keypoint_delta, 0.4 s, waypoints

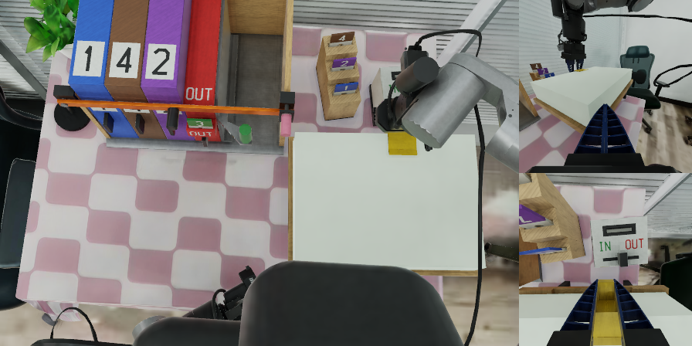R 255 994 351, 0 97 26, 100 0 -1, 28. L 80 993 69, 88 0 48, 48 0 -88, 0. Camera 1106, 0 97 25, 100 0 0

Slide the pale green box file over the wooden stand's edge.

R480500500514500500486500500 L503500501498500502498500502
